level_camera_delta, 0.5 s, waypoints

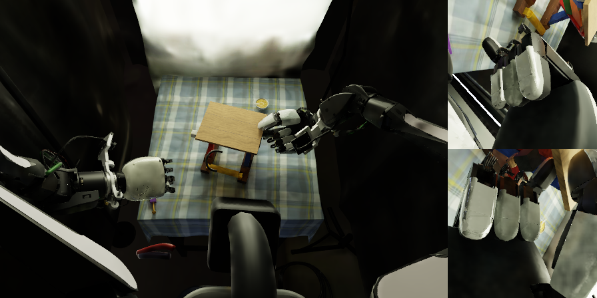R 100 615 415, -89 -1 45, 1 -100 1, 14, tips 45 92 66, 45 52 70, 24 75 6, 38 73 -9, 50 73 -26. L -187 677 295, 0 100 -1, 98 0 21, 38, tips 37 -104 73, 38 -39 76, 23 -73 11, 38 -73 -4, 48 -73 -18. Camera 755, 1 86 50, 100 -1 0

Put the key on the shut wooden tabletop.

R500500500500500500499t500500500i500500500 L501539476499499500497t500499500i500500500m500500500
